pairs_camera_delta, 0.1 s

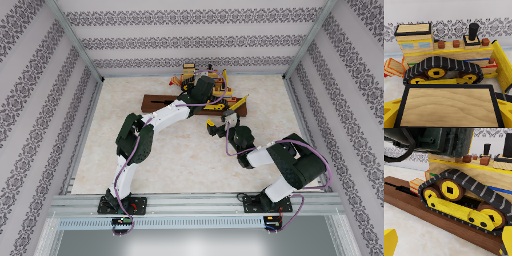R 124 -49 850, -45 -72 53, 89 -40 21, 93. L 39 -205 881, 6 -58 81, 100 6 -3, 63. Camera 848, -1 -49 -87

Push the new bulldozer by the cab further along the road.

R: position x=+0 y=+0 z=+0 | L: position x=+37 y=+14 z=-5 rotation rx=-1.5 ry=+5.2 rz=+1.0 grip=-41
